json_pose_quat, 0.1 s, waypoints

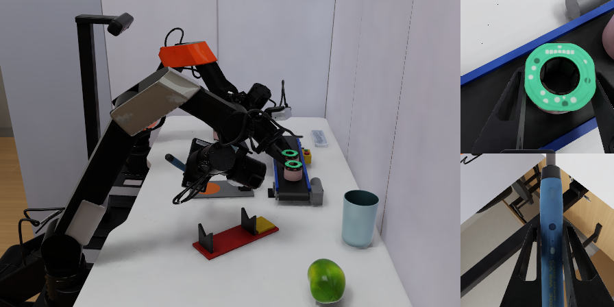R 223 -145 120, -43 74 -51, -18 -62 -76, 15. L 473 61 59, 71 -40 -58, -49 -87 0, 43. Camera 354 -1099 573, -3 92 -40, 100 4 0
{"right": {"position": [0.223, -0.145, 0.120], "rotation": [0.434, -0.868, -0.016, 0.242], "gripper": 0.015}, "left": {"position": [0.473, 0.061, 0.059], "rotation": [0.116, 0.861, -0.226, 0.441], "gripper": 0.043}}

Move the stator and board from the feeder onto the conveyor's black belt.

{"right": {"position": [0.224, -0.145, 0.120], "rotation": [0.435, -0.867, -0.017, 0.241], "gripper": 0.000}, "left": {"position": [0.473, 0.062, 0.055], "rotation": [0.115, 0.862, -0.228, 0.438], "gripper": 0.032}}
